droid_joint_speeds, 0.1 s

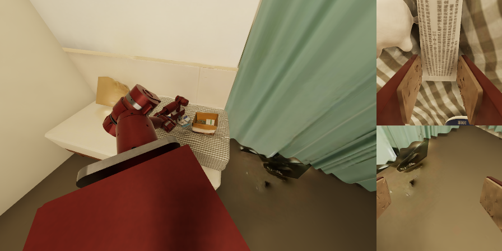R joints 118 -77 -87 -77 18 54 -10, 603 -392 155, 80 3 -60, 3 -100 0, 74. L joints 53 58 -100 -40 -13 81 104, 313 813 16, -1 11 -99, -96 -28 -2, 28. Base. Head 63 45. Camera 39 67 794, 32 60 -73, 89 -45 2

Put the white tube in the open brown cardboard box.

[0.00, 0.00, 0.00, 0.00, 0.00, 0.00, 0.00, 0.00, 0.01, 0.00, 0.00, -0.13, 0.00, 0.12, -0.01, 1.00, 0.000, 0.000, 0.00, 0.00, 0.00]
